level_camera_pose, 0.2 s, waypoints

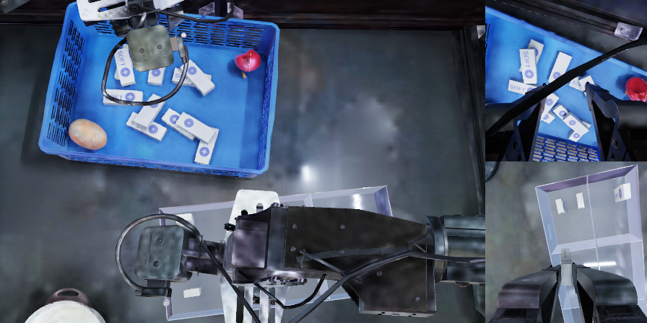R 25 561 2, -11 99 -11, 7 11 99, 8. L -102 617 351, 3 100 1, 96 -4 28, 39. Camera 729, 4 97 24, 100 -4 0
R506640250489599489507511599008 L474654338503600501596496528039

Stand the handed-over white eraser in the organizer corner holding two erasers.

R502646246486599498488500599000 L474659337500600499596500527040
